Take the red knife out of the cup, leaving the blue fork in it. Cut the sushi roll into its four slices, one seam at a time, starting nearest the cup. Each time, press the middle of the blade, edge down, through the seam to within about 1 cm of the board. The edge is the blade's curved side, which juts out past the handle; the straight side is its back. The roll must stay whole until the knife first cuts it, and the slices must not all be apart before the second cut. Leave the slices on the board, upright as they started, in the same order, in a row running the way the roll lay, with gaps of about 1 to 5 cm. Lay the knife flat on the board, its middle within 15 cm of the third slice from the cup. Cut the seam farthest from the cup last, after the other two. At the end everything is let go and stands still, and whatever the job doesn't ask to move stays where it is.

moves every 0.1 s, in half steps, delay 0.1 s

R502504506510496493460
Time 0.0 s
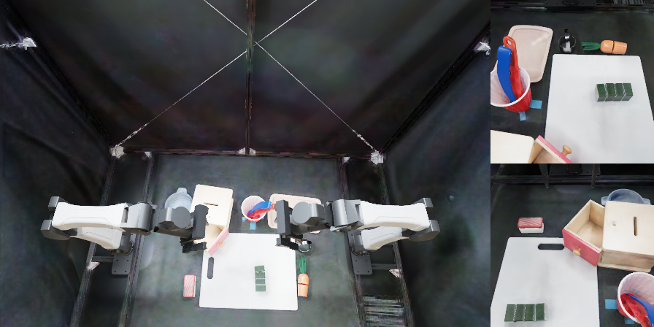C563 R525741310425566498500502600073 L469748307574567499499500400074

R501510512521490484460
R503518518531486474473
R508540527539484462495
R518562527543482452511
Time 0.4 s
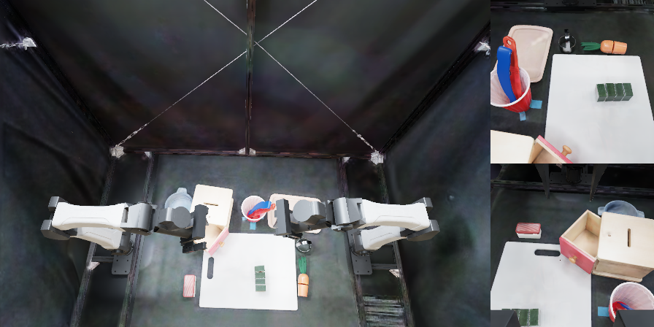C563 R523737312425566501496493600036 L469748307574567499499500400074

R525566529545480448500
R528560529548480448500
R527554532548480448500
R527552532549480449500
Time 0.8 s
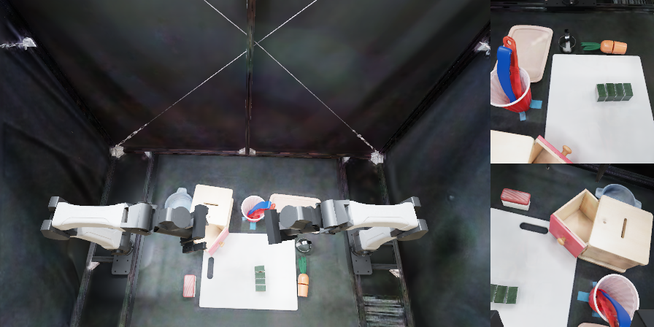C563 R523741314436577509484476596033 L469748307574567499499500400074

R528552534549480449500
R528550534549480449500
R527546535549480449500
R525542536549480449500
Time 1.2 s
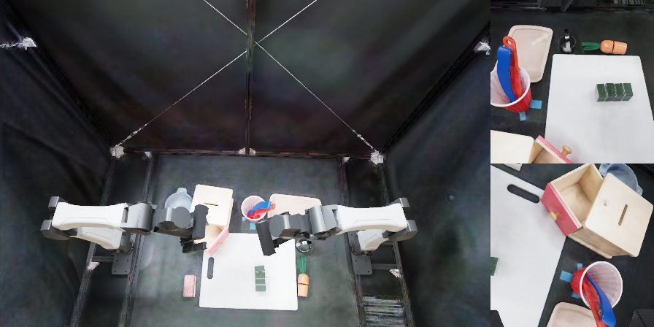C563 R524745318449583520470461587033 L469748307574567499499500400074

R524540537549480449500
R524538537549480449500
R522536536551478451500
R522534536551478451500
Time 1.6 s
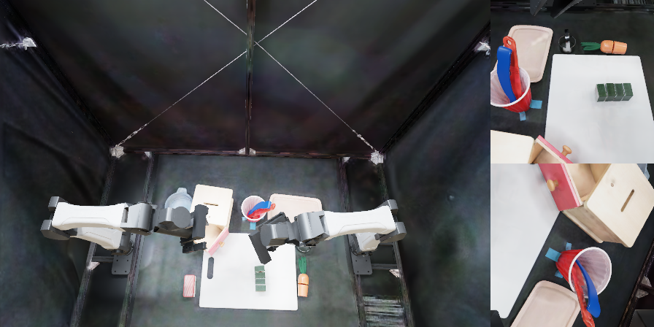C563 R524749321461586533456451575033 L469748307574567499499500400074

R520534535551478451500
R521536537549478449500
R521540537551478448500
R521542537553478447500
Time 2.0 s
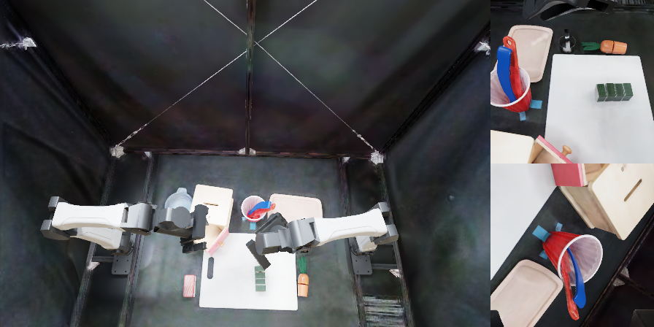C563 R525750325468582547443444560033 L469748307574567499499500400074

R522544536551478445500
R519538528540484454500
R517532525537486459500
R514528522534486462500
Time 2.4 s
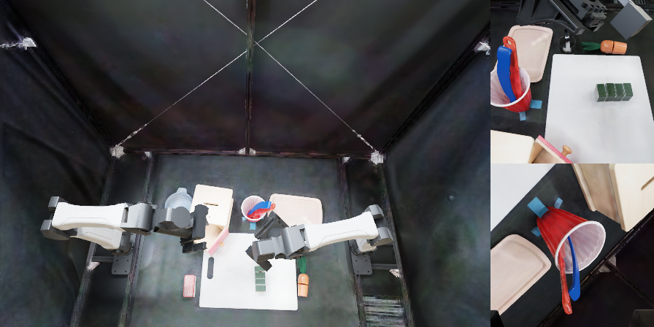C563 R526753329476577559431444545033 L469748307574567499499500400074

R514532522534486462500
R512534516528488464500
R509534516527488467500
R508532514526488468500
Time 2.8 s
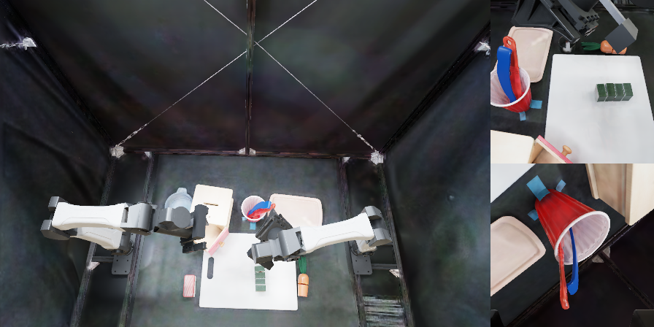C563 R527755332480573566424446537033 L469748307574567499499500400074

R507532512524488469500
R503528508519490475500
R500526503515492481500
R500526500512494483500
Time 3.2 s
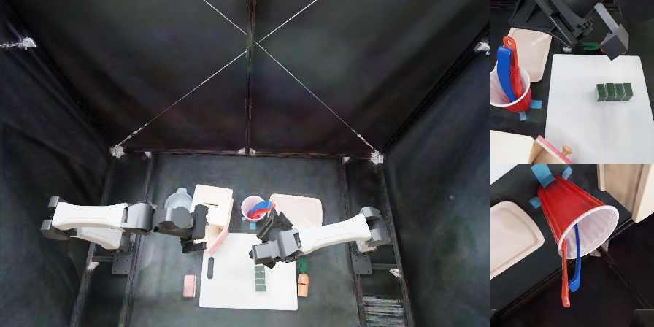C563 R527755333482570570420449531033 L469748307574567499499500400074

R502526499509496483500
R502528499508496484500
R503524500506496485500
R503514500506498491500
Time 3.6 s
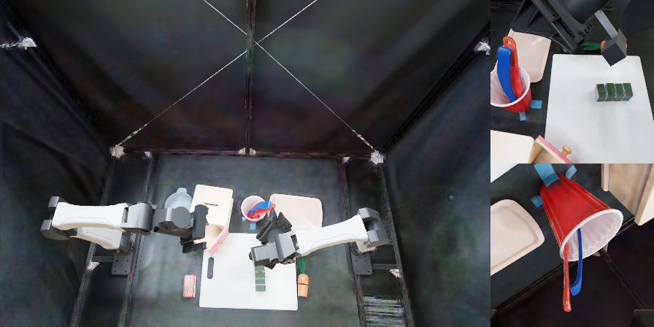C563 R527758333485568572416453528033 L469748307574567499499500400074

hold
hold
hold
hold
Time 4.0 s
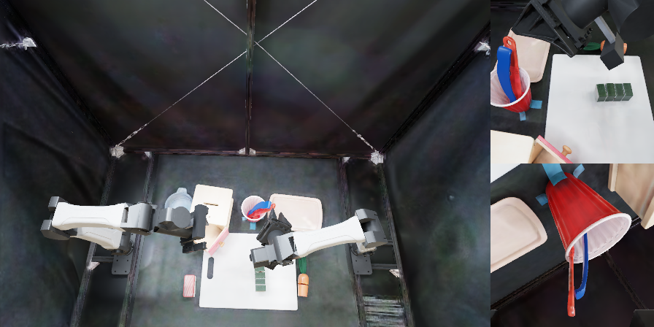C563 R527759333486567573416453527033 L469748307574567499499500400074

hold
R498514514497500502500
R497526525496500505500
R498530530495500506500
R494522532494500509500
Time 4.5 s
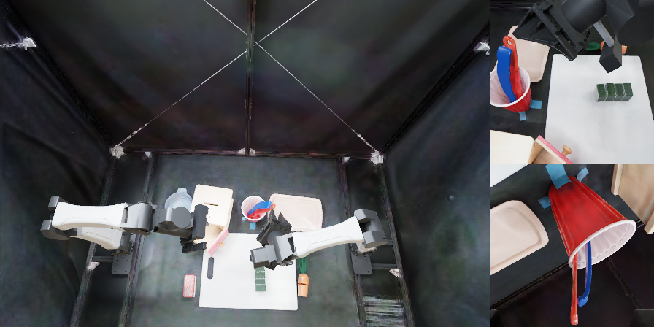C563 R528763334486567573414456525033 L469748307574567499499500400074

R492510532495502514500
R491504527495500514500
R493500523495500514500
R495492519494502512500
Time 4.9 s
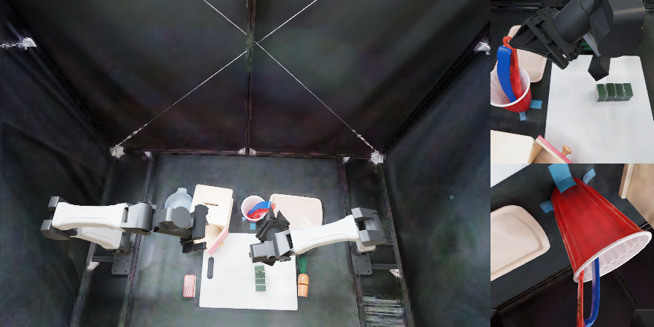C563 R527768338486567573414455525033 L469748307574567499499500400074

R496490518494502512500
R497490520494502512500
R499494521496502511500
R500496523494502509500
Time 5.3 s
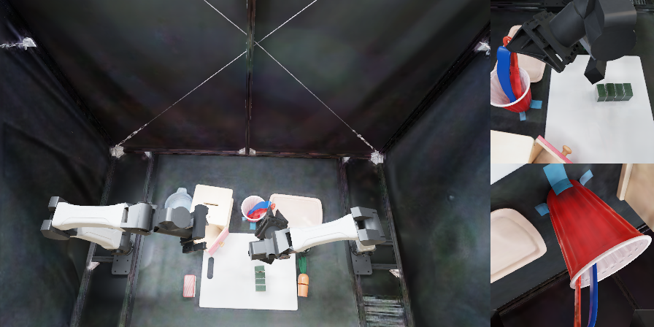C563 R526769339485567573414454524033 L469748307574567499499500400074

R501494517493502510500
R500490513493502510500
R502488509493502510500
R502490509493502510500
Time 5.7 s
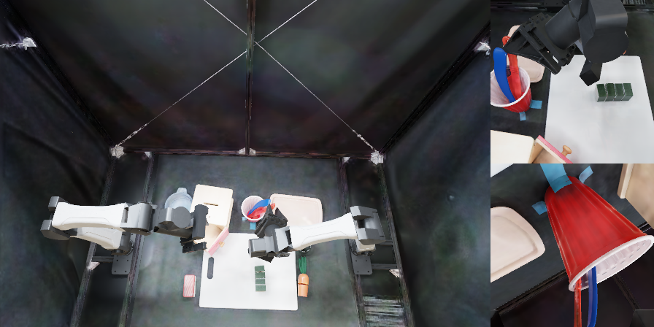C563 R525769341485567573415454524033 L469748307574567499499500400074

R503490508493502510500
R505488506493502508500
R505488506493502508500
R502490503495502506500
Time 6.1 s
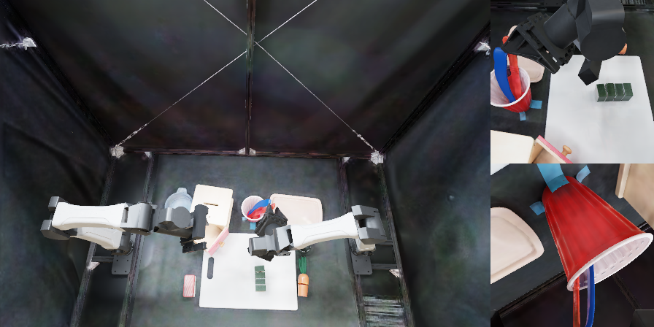C563 R526768342484567572416452525033 L469748307574567499499500400074

R500496500
hold
hold
hold
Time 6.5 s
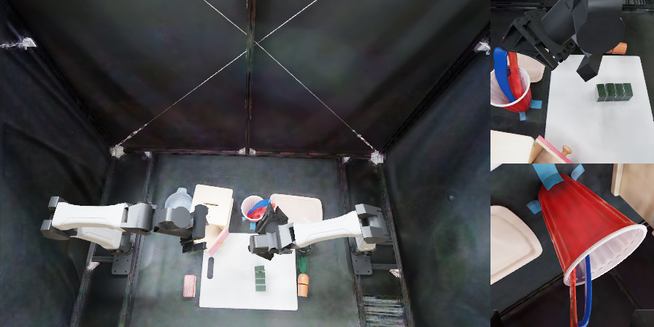C563 R526768342483568571417451527033 L469748307574567499499500400074

hold
R500500500502500499467
R500500500502500499467
R500500500500500500480
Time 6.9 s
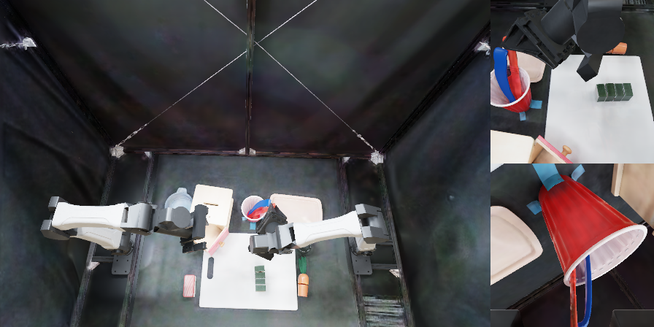C563 R526768342482568571417451526007 L469748307574567499499500400074

R500500500500500500494
R500500500500500500494
R500502500500500500494
R503484500
R506468498
R516436498
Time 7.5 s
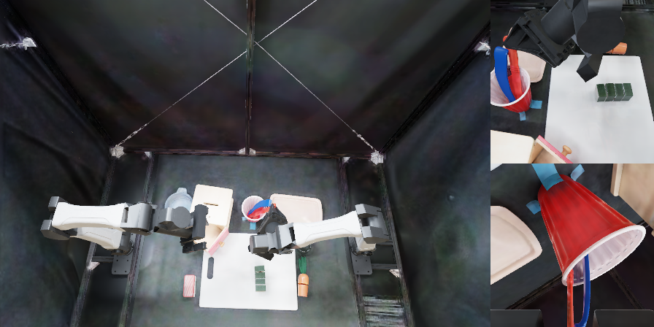C563 R526767342482568571417451526007 L469748307574567499499500400074

R528404497500500503494
R546386495500500507494
R564384494500500510494
R576394494501500512494
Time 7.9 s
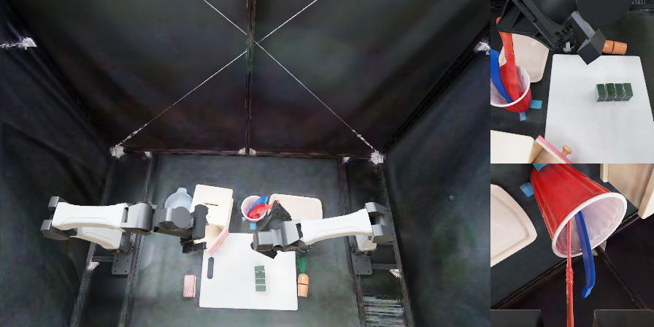C563 R530754342480568570419448527007 L469748307574567499499500400074

R581402491503500510494
R575408490504498512494
R571408491505500514494
R549430495504500509494
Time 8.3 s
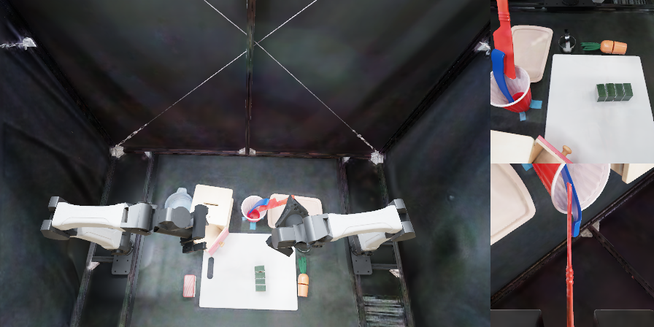C563 R541741341474567569423442527007 L469748307574567499499500400074

R529454498506502505494
R516476501506502501494
R507486500506502498494
R506486498506500498494
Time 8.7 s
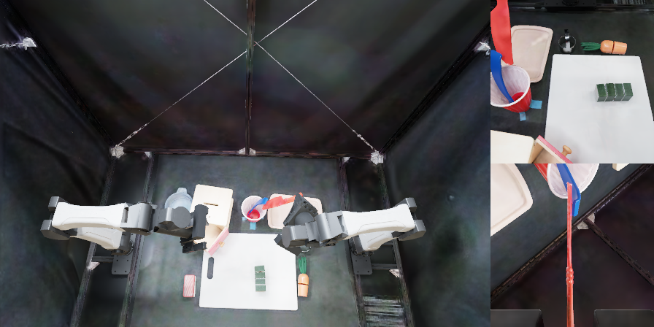C563 R544736341472566569425440527007 L469748307574567499499500400074

R504486499506500498494
R503488500
R501490502
R500496500
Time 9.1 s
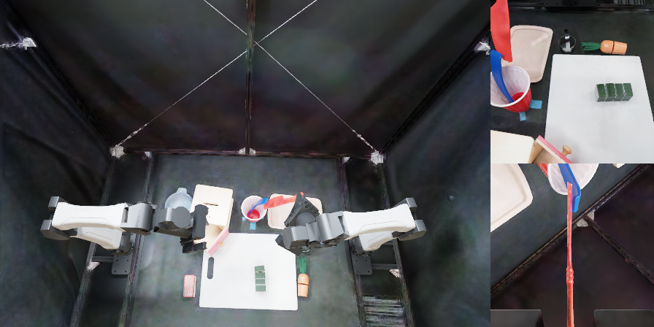C563 R545735341473565571425440526007 L469748307574567499499500400074

hold
hold
hold
hold
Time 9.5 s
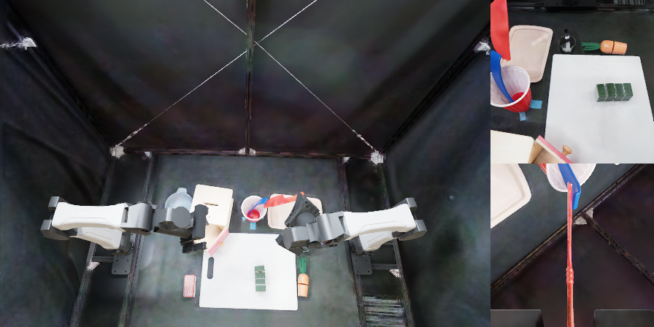C563 R545734340473565571425440526007 L469748307574567499499500400074

hold
R500508490492504506494
R503512480484506512494
R506522468473510521494
R509532456461512525494
R511542449453514528494
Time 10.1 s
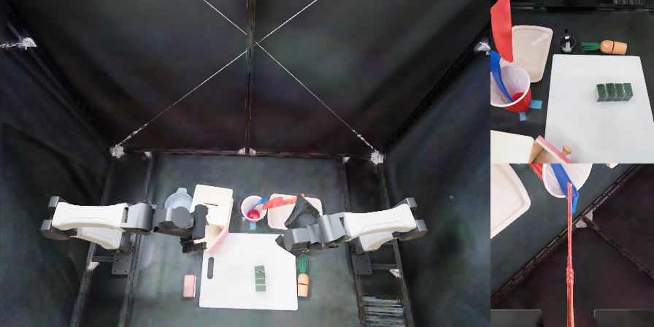C563 R545736338470567568431436533007 L469748307574567499499500400074

R513544445449516529494
R513544442448518530494
R511546439446518531494
R509552436445518530494
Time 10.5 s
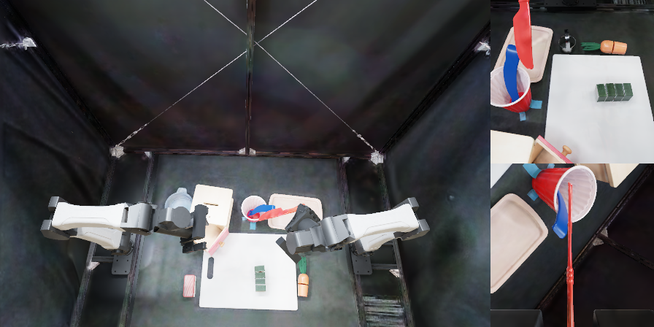C563 R546741331466576556443436551007 L469748307574567499499500400074

R504558434445518530494
R499562430443518528494
R494562426442518529494
R490562422440520531494 L513518485500498500463
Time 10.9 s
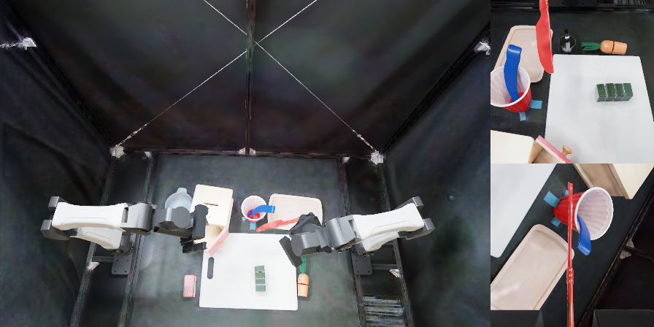C563 R548748323462582542456444570007 L469748307574567499499500400074

R488560419440520531494 L528534471500496500463
R484556419445518530494 L543552457500494500477
R482552421446516529494 L550576454501492504500
R480542432454512525494 L546582465500488507509
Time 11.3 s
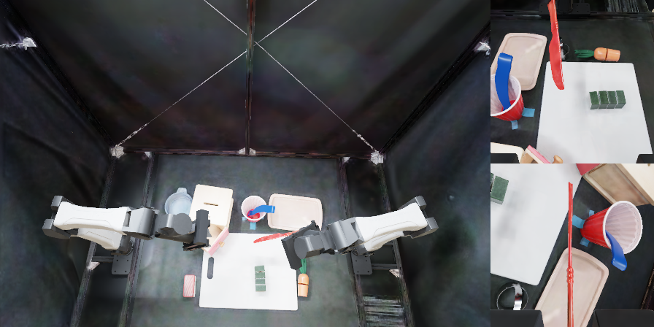C563 R548757314456586527469457585007 L474750301576565498498499400041

R480542432454512525494 L547580469501486504500
R479542430454512525494 L551574468501486502500
R482540433458510524494 L547568469502488499500
R482542431457512523494 L550574469501488502500
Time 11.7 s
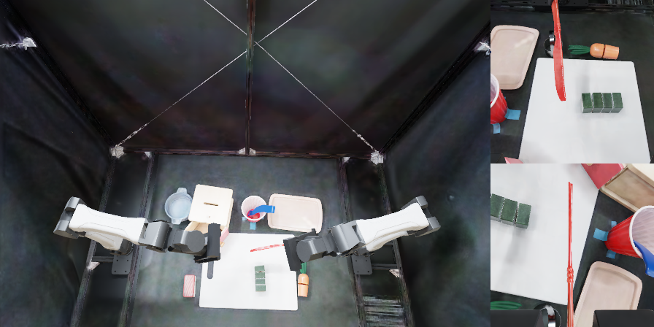C563 R547764307451585516478470593007 L482759294575566500501499400037

R477546427457512526494 L551580471501488502500
R478542431458512524494 L548574473501490502500
R477544434460510523494 L549576472501490502500
R476544435458510524494 L552576473501490502500
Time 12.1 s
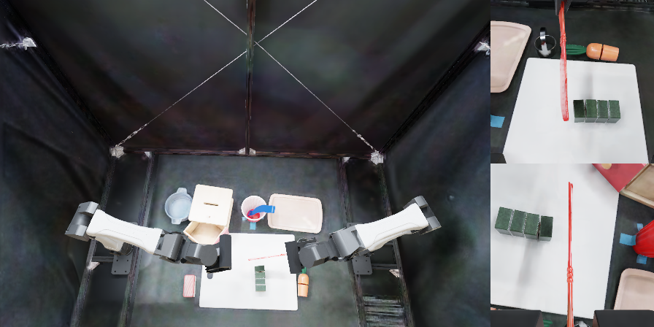C563 R547772299445583508487482597007 L489768289575567503504499400037

R477540440463508524494 L550570477503490500500
R479534450469506519494 L551566481503492500500
R477524460473504518494 L549548485500494497500
R480520467478502517494 L551534488501494494500
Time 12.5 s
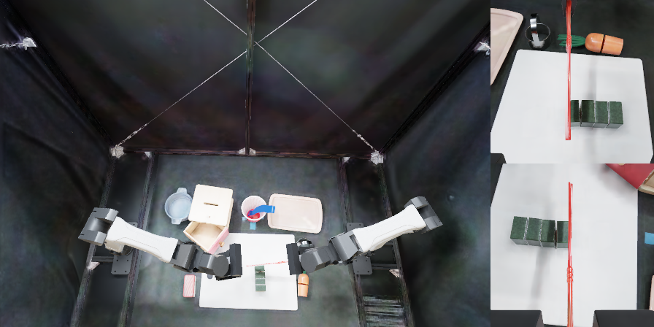C563 R545779294441581501492492599007 L495780286572569505507501400037

R485520474483500513494 L546528488501494494500
R490512477484500512494 L536524490501496494500
R491504479487498510494 L528524494
R494500482489498509494 L524524495
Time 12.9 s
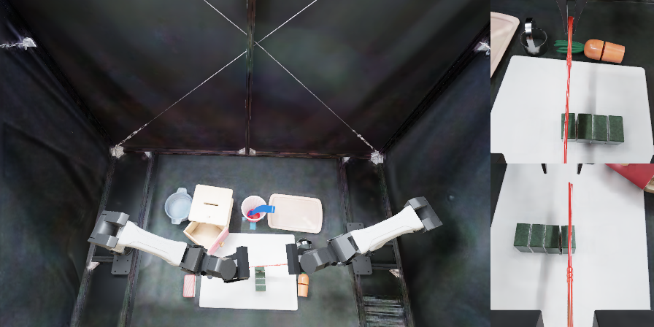C563 R544781292438579500495496600007 L500782285574567506508500400037

R496500485490496507494 L523528497
R499502488492496506494 L522528499
R499502488492496506494 L520528500
R500502490492496503494 L520526500
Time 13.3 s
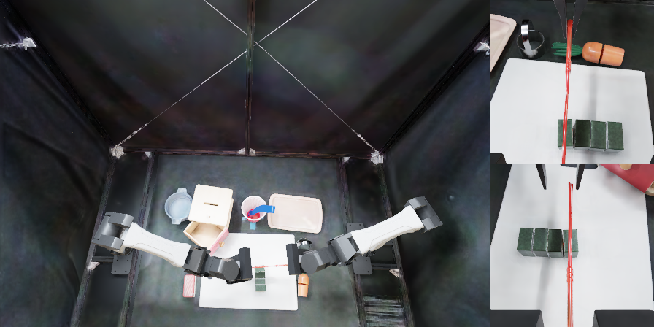C563 R544781292437577498495497600007 L503784285575566506508500400037

R500500493494498502494 L519524498
R499500496 L514522499
L510518500
L507518502
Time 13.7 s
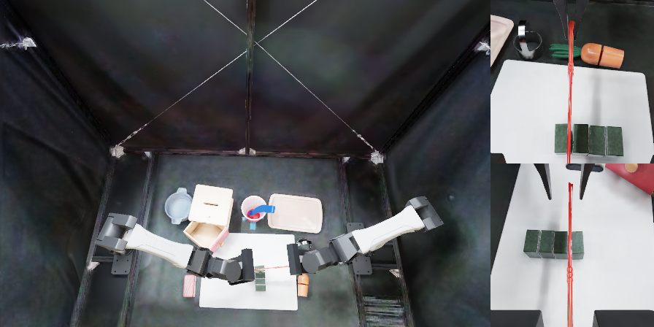C563 R544781290436576495493500600007 L504785284575566506508500400037

L506518501
L506518501
L503518500
L504516502
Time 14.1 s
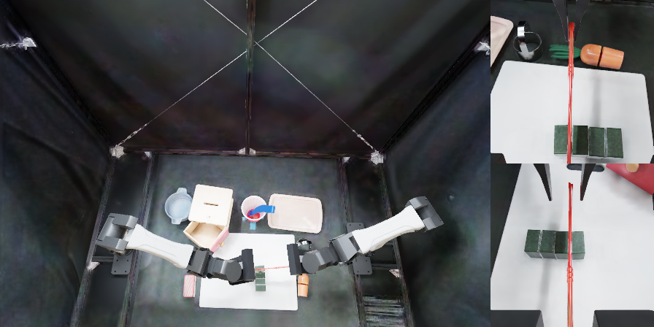C563 R544781290436576495493500600007 L505786284575566506508500400037

L501510502
L501504502
hold
hold
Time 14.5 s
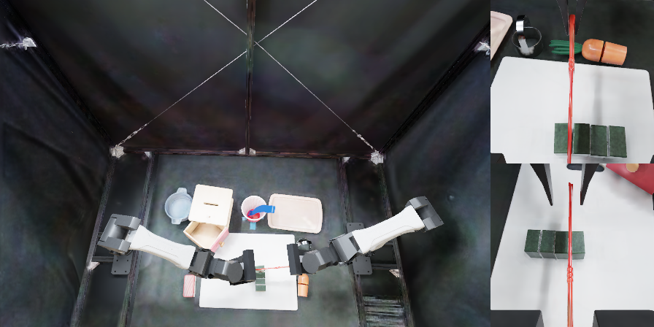C563 R544781290436576495493500600007 L505787284574567507508500400037

hold
hold
R501500502500496500494 L498500501500496500478
R500500503502494499494 L498502501498494501478
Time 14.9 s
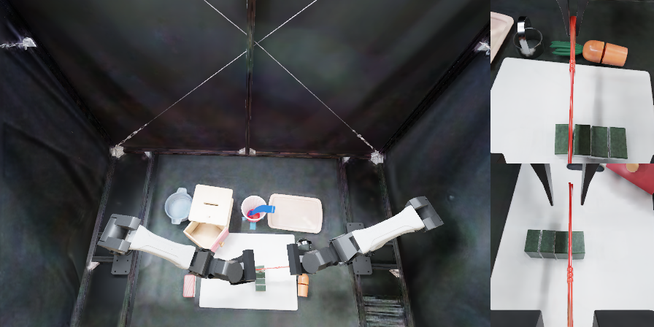C563 R544781290436576495493500600007 L505787284574566507509501400026

R500500503502494499494 L498502501498494501474
R498500504 L498502501498496501495
R498500507 L496506501500496503495
R496498505 L496506501
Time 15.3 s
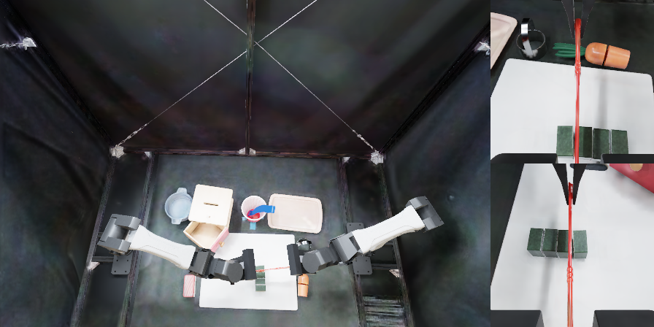C563 R544781290436577494492501600006 L505787285575566508510501401004

R496498505 L496506501
R498498504 L497504502
R498498504 L497504502
L497504502
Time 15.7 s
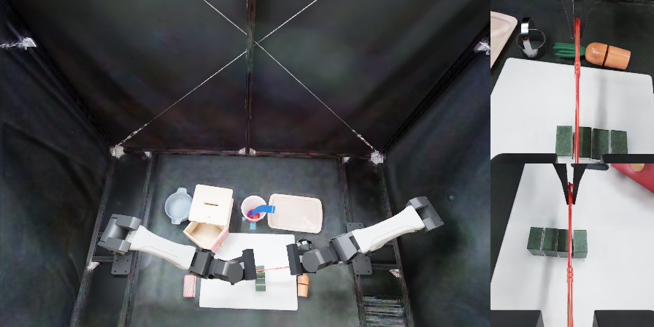C563 R544782290437577493490501600006 L505787285575566509511500401004

L495504504
R497498500 L494504502
R497498500 L496504501
L496504501
R496498498 L497502502
R498498497 L496504501
L496502501
L496502501
L496504501
L496504501
L496502501
R502510499 L500512503
R503520500 L502520503501502502497
R503524500498502501494 L505524504
R503530500 L504530502
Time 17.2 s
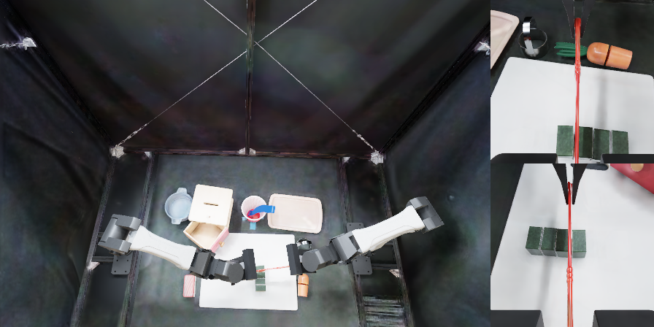C563 R544782290436577493490500600006 L505788285574567509512500401004

R503534500 L504530499
R503532500 L503528498
R503532500 L503528498
R503534500 L502530499
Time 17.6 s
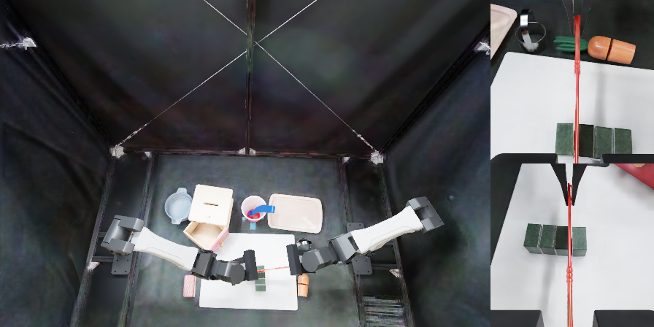C563 R544785291436577493490500600006 L506791285573568510512501401004

R503534500 L502530499
R501528502 L503524500
R503522500 L503518500
R503518500 L503514498
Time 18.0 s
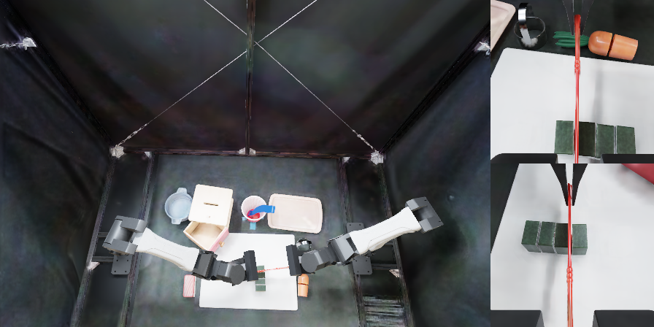C563 R544787290436577493490500600006 L505793285573568510512501401004

R503516500 L503512498
R504516502 L503512498498504497497
R503516500 L503510500
R503514500 L503506498
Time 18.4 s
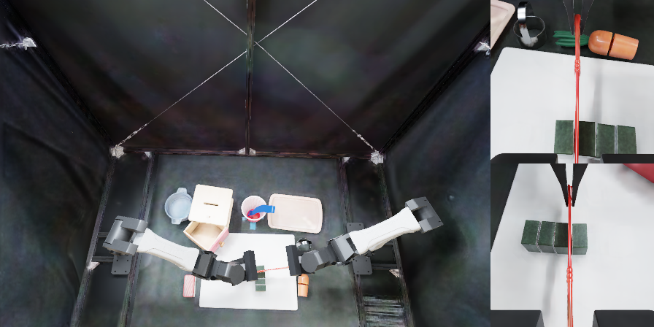C563 R544788290436576493490501600006 L505794285573567510512501401004

R504510502 L503502498
R504506502
R504504502 L503498498
R502504503 L503496498
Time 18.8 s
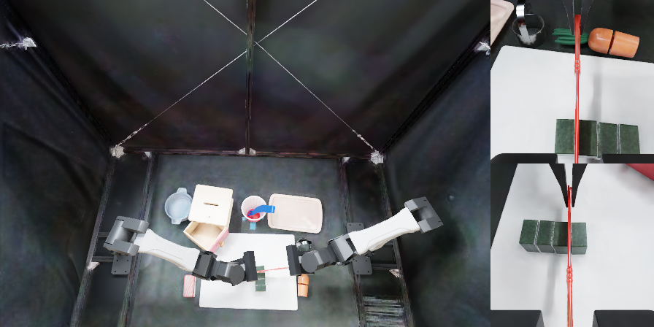C563 R544788290435576493491501600006 L505795285573567509512501401004

R502504503 L502496499
R502504503 L502496499
R504502502 L502496499
R504502502 L502496499
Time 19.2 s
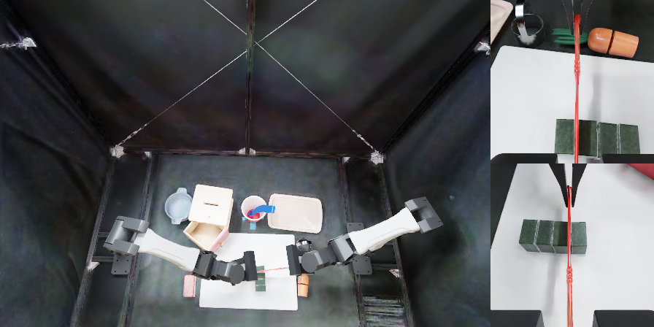C563 R544788290436576493491501600006 L505795285573567509511501401004

L502496499
R502502503 L502496499
L502496499
L502496499
L502496499
R502510503 L502504499
R501518502 L502512499
R501528502 L502522499
R501534502 L502532499
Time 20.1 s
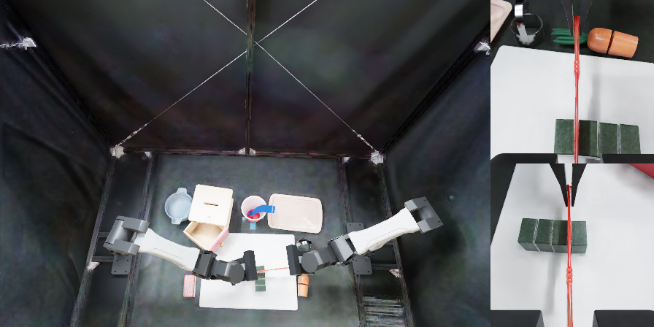C563 R544790290435576493491501600006 L505796285574567508511500401004

R501538502 L502538499
R500536500 L503538498
R500524500 L502534499
R498514501 L500530497
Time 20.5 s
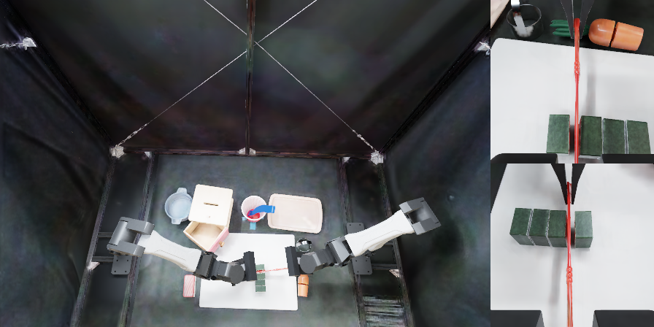C563 R544796291436577494491501600006 L506801285574567508511500401004

R498504501 L500518497
L498512497
R497492502 L497498500
R496486505 L496488505
